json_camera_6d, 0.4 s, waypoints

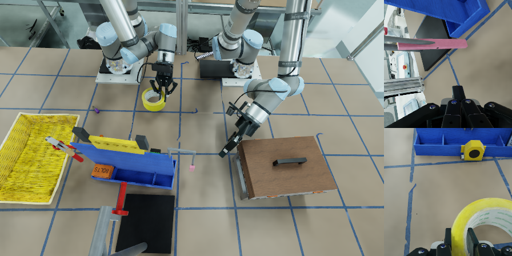R -143 -141 880, -13 94 30, -99 -13 -2, 22. L 115 97 682, -59 77 24, 26 -10 96, 0. Camera 813, 5 -48 -87
{"right": {"position": [-0.143, -0.141, 0.880], "rotation": [-0.016, 0.304, -0.953, -0.992, -0.127, -0.024], "gripper": 0.022}, "left": {"position": [0.115, 0.097, 0.682], "rotation": [-0.761, -0.633, 0.143, 0.261, -0.098, 0.960], "gripper": 0.000}}

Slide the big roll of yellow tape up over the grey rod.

{"right": {"position": [-0.146, -0.138, 0.869], "rotation": [0.015, 0.309, -0.951, -0.994, -0.098, -0.048], "gripper": 0.000}, "left": {"position": [0.116, 0.097, 0.681], "rotation": [-0.764, -0.630, 0.140, 0.260, -0.102, 0.960], "gripper": 0.000}}
